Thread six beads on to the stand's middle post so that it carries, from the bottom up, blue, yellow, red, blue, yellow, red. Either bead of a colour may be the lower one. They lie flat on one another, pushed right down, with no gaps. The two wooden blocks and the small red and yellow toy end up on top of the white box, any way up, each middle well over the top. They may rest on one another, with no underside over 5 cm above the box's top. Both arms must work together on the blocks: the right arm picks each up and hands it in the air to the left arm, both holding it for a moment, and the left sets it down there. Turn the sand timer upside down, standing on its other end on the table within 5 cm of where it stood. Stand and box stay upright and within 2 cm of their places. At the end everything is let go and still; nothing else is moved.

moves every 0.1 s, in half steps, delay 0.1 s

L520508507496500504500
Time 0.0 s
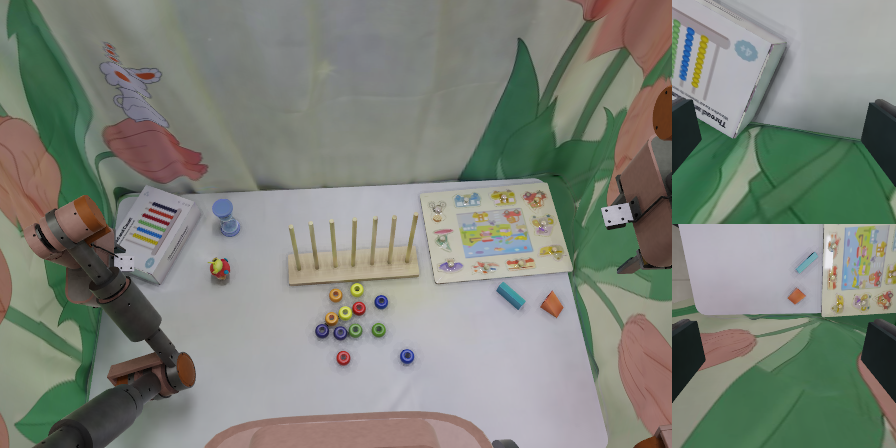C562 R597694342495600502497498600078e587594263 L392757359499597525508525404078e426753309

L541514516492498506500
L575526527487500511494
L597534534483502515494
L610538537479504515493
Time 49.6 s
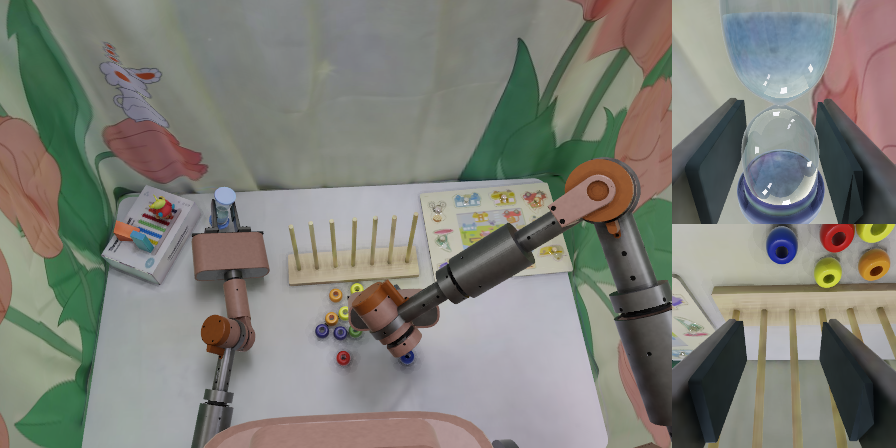C562 R517765351497582556400500495036e573646335 L435769403479501598405475479032e431776251

L500508500510500462490
L502526502505500482490
L500544500e453510514
L500540500e437512519
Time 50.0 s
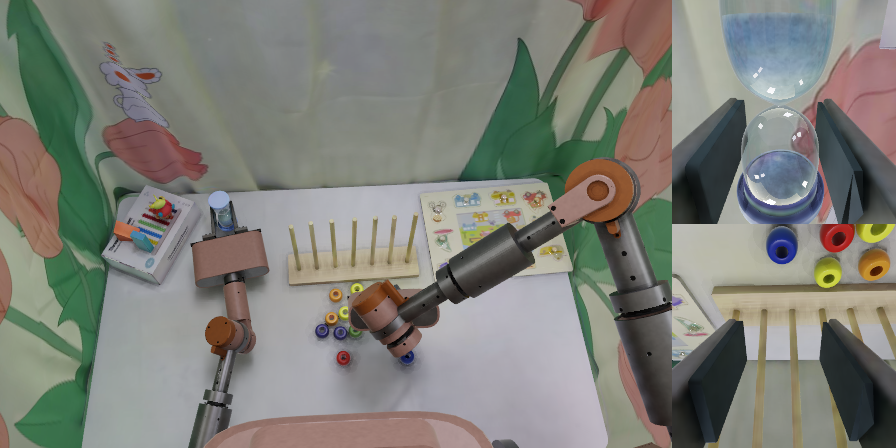C562 R517765351497582556400500495036e573646335 L435774403478501598402503478032e426777252

L500528502
L500514500
Le486502505
Le488502505
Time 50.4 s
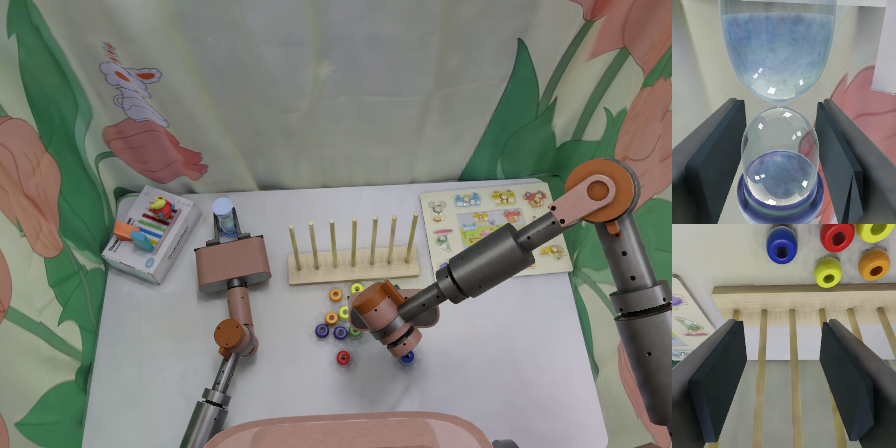C562 R517765351497582556400500495036e573646335 L435778403478501598402501478032e420779254

hold
hold
hold
R500520506 L500500500500500500528
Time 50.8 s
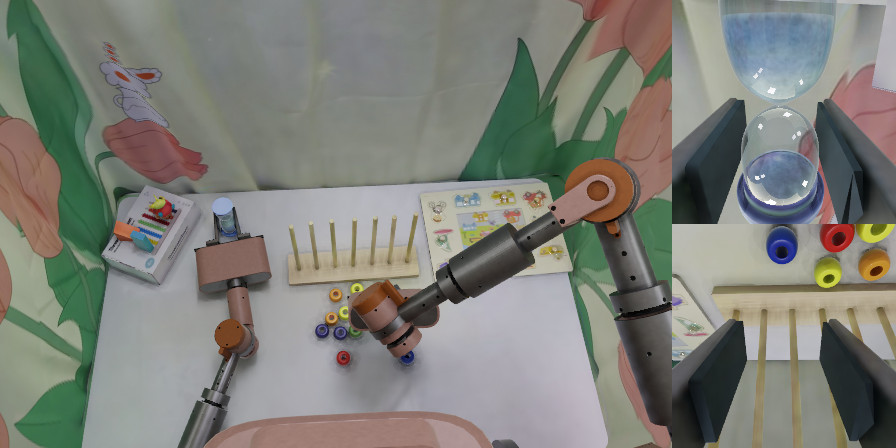C562 R517765351497582556400500495036e573647335 L435778403478501598402500478032e418779254

R499542512 L500500502500500500528
R501556514e512578537 L505496480500500500513e472504495
R501560514e522594541 L510492458e465506478
R501564514 L510480450
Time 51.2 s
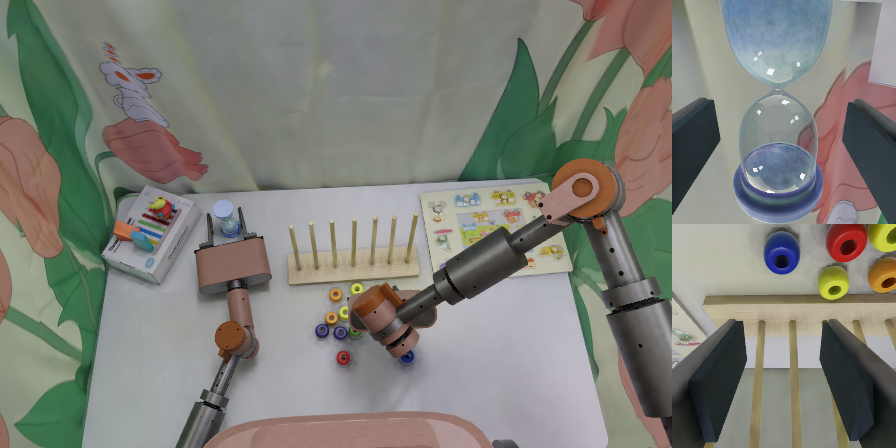C562 R517772353497582557400500495036e574656339 L435777401478500598402501478059e417779253

R499562514 L506472450
R501562514e517584523 L496446464
R501560512e527594523 L487426477e472502497
R502554504 L481408485e463502514
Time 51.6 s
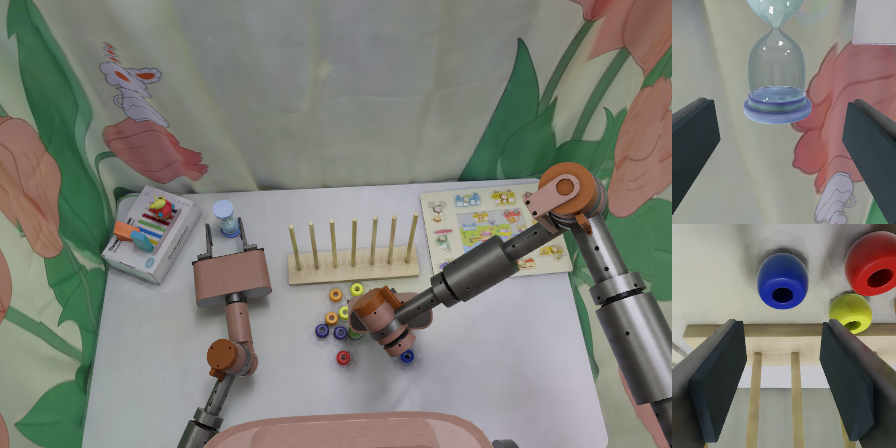C562 R518786357497582557400500495036e576672344 L436767392478501598402500478059e413780247

R500546498 L479400487
R500526498e520556507 L484422489
R502510500e532554507 L490446494
R500502498 L494476498
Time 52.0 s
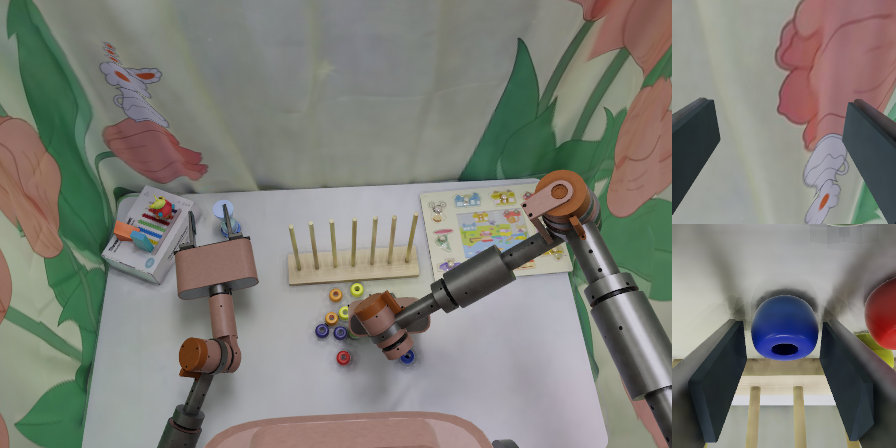C562 R518792357497582557400500495036e579682346 L433753390479500598402500479059e408780250

L498492500e490500510
hold
hold
hold
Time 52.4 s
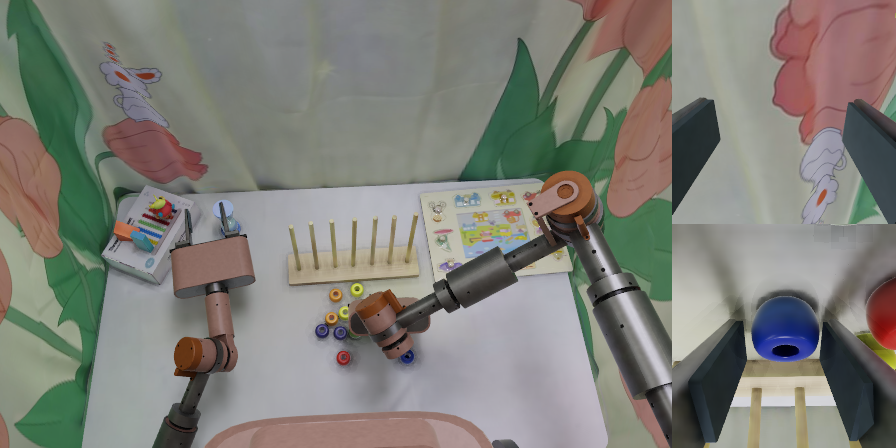C562 R517792357497582556400500496036e581685346 L432750390478500598402501478059e407780251

hold
R500500500500500500463
R500500500500500500463
R500500500500500500473
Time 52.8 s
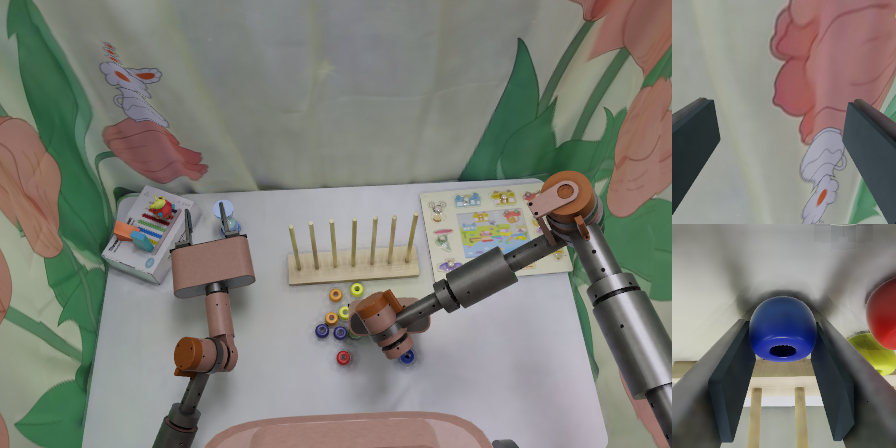C562 R517792357497582556400500496027e581685346 L432750390478500598402500478059e407780251

R500500500500500500473
R500500500500500500473
R500476500
R500452500
R494416510e528464501
R489392516e534454500
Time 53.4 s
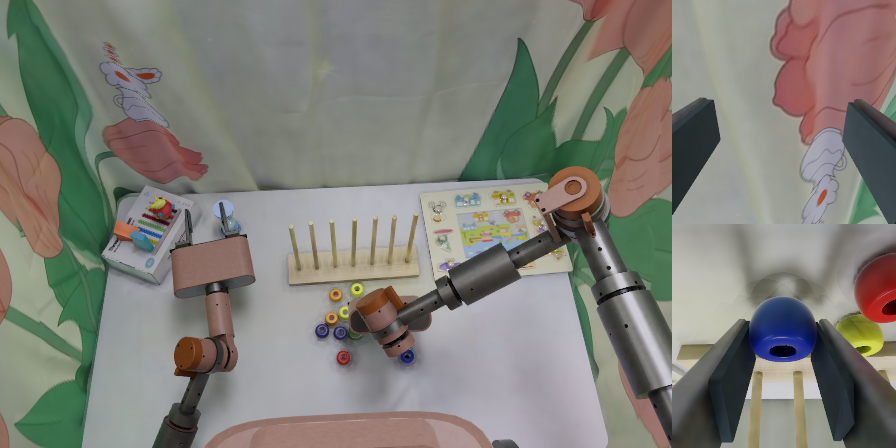C562 R517786357497583556400500495027e582681346 L432751390478500598402500478059e407780251

R481380523
R475376527502498502490
R475374529
R475374529
